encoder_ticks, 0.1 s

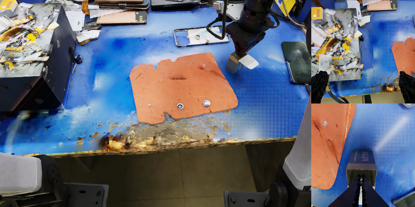R joints 6 117 94 -67 0 -34, 387 -187 70, 0 0 -100, 63 -77 0, 5. L joints 12 76 100 -84 7 10, 275 273 318, 49 -1 -87, 0 -100 1, 94. Camera -82 -3 545, 53 6 -85, 6 -100 -3
2120,3384,3117,1291,2047,1666,5,2190,2918,3184,1091,2126,2161,94

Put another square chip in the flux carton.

2120,3384,3117,1291,2047,1666,18,2190,2918,3184,1091,2126,2161,94
